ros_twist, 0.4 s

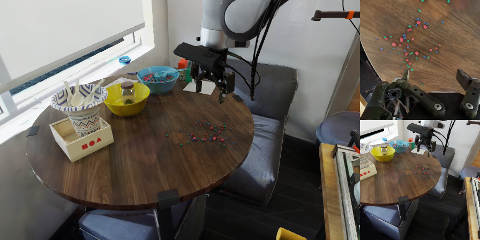R 515 -42 102, 3 1 -100, 93 -36 3, 88. Camera 328 583 465, 35 -75 -57, -91 -42 -1

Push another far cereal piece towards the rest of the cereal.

twist: {linear: {x: 0.008, y: 0.001, z: -0.006}, angular: {x: 0.00, y: -0.02, z: 0.00}}
gripper: {position: 0.088}
